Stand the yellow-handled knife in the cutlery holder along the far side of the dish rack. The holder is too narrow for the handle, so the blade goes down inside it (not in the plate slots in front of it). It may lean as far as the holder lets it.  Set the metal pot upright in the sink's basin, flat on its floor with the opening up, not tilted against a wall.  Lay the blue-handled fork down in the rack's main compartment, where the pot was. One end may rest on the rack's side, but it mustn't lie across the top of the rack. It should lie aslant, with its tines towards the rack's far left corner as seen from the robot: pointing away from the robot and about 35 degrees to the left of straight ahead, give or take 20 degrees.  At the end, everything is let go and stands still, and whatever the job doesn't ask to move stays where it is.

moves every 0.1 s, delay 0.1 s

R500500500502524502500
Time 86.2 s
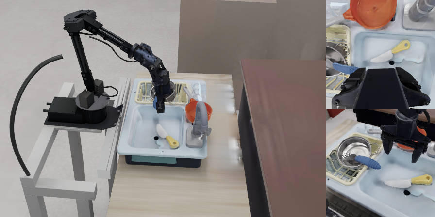C539 R499701496510599508500492600051

R500504502506547505500
R503508495505535504500
R506512487503517502500
R507515483503515502500
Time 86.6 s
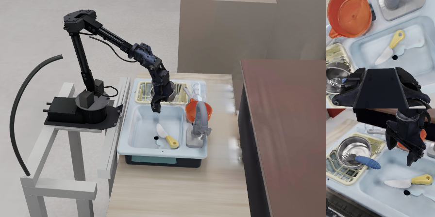C539 R499701494511599508546488588051

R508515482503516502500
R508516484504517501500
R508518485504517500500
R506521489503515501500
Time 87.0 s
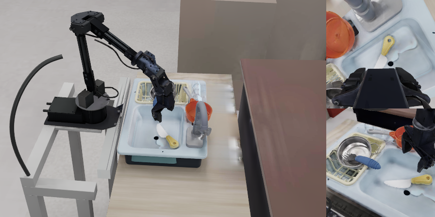C539 R502706487513599509565485574051

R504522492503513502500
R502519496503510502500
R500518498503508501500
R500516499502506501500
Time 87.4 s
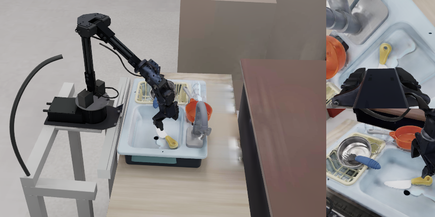C539 R505711484516598508575482564051

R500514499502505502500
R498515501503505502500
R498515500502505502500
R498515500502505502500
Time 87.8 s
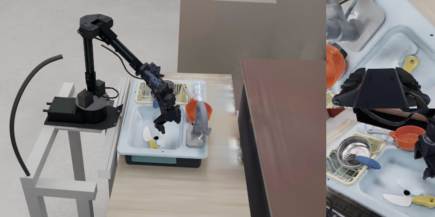C539 R506713483517598508578481559051

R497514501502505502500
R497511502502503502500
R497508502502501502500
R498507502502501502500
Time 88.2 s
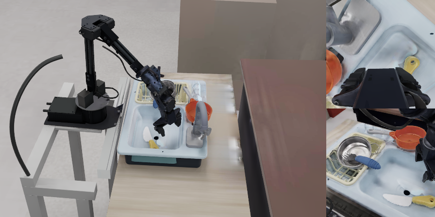C539 R506715483518598508581481556051

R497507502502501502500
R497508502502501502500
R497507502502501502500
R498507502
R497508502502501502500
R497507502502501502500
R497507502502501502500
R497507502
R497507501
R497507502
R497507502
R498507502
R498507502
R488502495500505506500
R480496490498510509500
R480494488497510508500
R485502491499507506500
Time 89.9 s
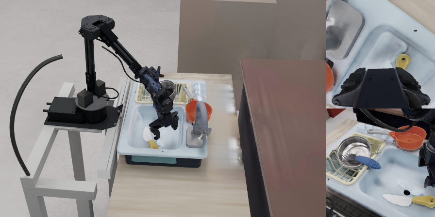C539 R501715479510599504588489546051

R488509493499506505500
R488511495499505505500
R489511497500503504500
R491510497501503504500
